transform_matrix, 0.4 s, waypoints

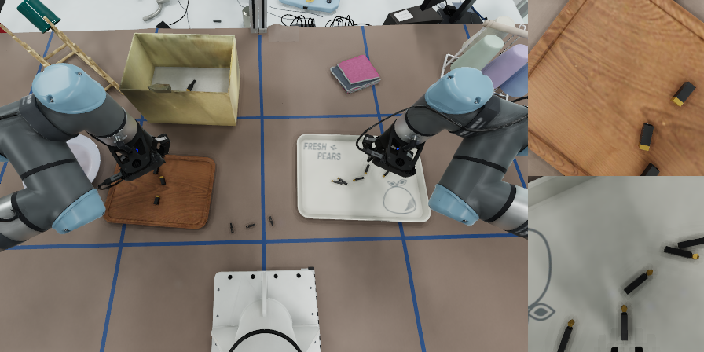R 422 -341 37, 0 0 -100, 46 89 0, 17. L 427 288 59, 0 1 -100, -49 87 1, 20. Camera 189 -7 648, 30 -1 -95, -3 -100 0
right matrix: -0.887 0.462 0.002 0.422 0.462 0.887 -0.004 -0.341 -0.004 -0.003 -1.000 0.037; gripper: 0.017
left matrix: -0.869 -0.494 0.002 0.427 -0.494 0.869 0.007 0.288 -0.005 0.005 -1.000 0.059; gripper: 0.020

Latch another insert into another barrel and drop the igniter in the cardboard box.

left matrix: -0.959 -0.285 0.003 0.405 -0.285 0.959 0.001 0.295 -0.003 0.000 -1.000 0.041
